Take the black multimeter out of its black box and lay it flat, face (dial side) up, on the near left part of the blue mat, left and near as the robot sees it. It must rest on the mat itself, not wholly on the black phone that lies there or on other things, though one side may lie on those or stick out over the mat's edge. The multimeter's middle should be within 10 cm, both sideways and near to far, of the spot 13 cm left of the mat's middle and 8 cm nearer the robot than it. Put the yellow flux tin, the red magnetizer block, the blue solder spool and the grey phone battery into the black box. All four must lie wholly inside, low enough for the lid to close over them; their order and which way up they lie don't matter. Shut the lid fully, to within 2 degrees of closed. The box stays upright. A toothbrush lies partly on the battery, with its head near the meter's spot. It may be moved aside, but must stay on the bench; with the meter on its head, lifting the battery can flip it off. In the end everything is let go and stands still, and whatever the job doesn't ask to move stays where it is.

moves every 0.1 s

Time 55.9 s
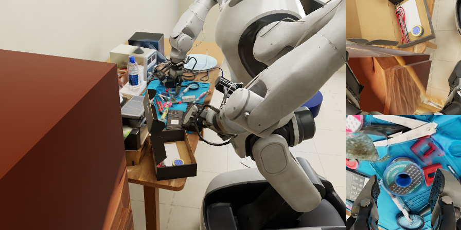C533 R501692596486598490444500583065e551580649 L522633438467564570587550495120e600539407

R501501499499500500466
R500501500500500500478
R500500500500500500484
R500500500500500500484
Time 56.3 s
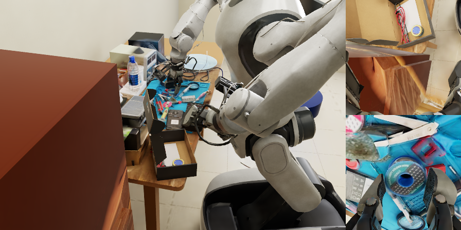C533 R501692596486598490445500583054e551580650 L522633438467564570587550495120e600539407

R500500500500500500484
R500495500
R500490500
R498482499
R498477499
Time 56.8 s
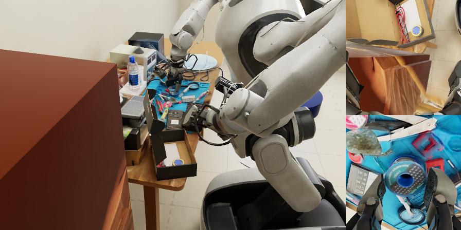C533 R501687596487599490445501584054e553577650 L522633438467564570587550495120e600539407

R497473500
R497471500
R497481501
R497493501
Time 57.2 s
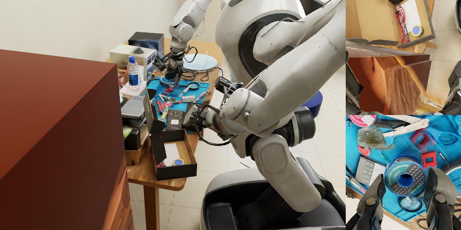C533 R501679596486598490445500583054e553568648 L522633438467564570587550495120e600539407

hold
hold
hold
R499499488500494500490
R498498477500488500490
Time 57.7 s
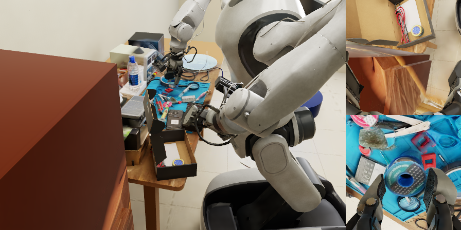C533 R500678594486599490440499580054e552570648 L522633438467564570587550495120e600539407

R498498466499483500490
R499498463499482500490
R501499462499481499490
R501500463500480499490
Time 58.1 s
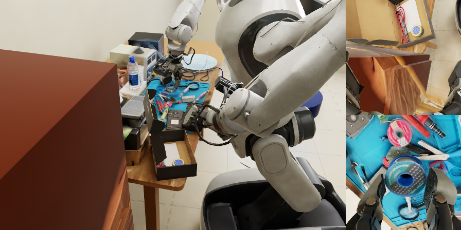C533 R499677579488598485422500562054e541571644 L522633438467564570587550495120e600539407

R500499464501480499490
R499499464501480499490
R498498464500480500490e465493474
R498498464500480500490e468495474
